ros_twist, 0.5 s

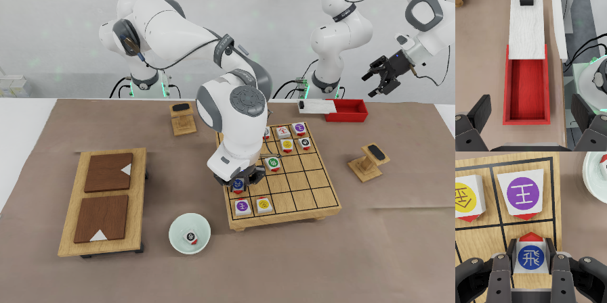R 643 -12 140, 0 0 -100, 5 -100 0, 35. L 219 474 138, 0 -55 -84, -100 1 0, 87. Camera 1052 -54 873, -59 1 -81, 0 100 2

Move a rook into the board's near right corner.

right_twist: {linear: {x: -0.025, y: -0.004, z: 0.062}, angular: {x: 0.00, y: 0.00, z: 0.01}}
right_gripper: {position: 0.000}
left_twist: {linear: {x: 0.000, y: 0.000, z: 0.000}, angular: {x: 0.00, y: 0.00, z: 0.00}}
left_gripper: {position: 0.088}
